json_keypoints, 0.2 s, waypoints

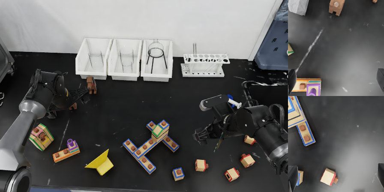R 356 -174 185, 39 16 -91, 42 -91 2, 88. L 434 313 177, 35 11 -93, 53 -84 10, 94. Camera -1 24 766, 65 3 -76, 5 -100 0
{"right": {"points": [309.2, -193.1, 293.3, 333.5, -124.9, 183.5, 379.0, -222.3, 185.8]}, "left": {"points": [392.0, 299.8, 288.3, 464.0, 265.3, 182.2, 403.9, 361.3, 171.2]}}

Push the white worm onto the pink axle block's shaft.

{"right": {"points": [309.1, -192.8, 293.4, 333.3, -124.6, 183.6, 378.9, -222.1, 185.9]}, "left": {"points": [382.8, 331.8, 291.4, 459.3, 308.8, 185.2, 384.8, 394.6, 174.3]}}
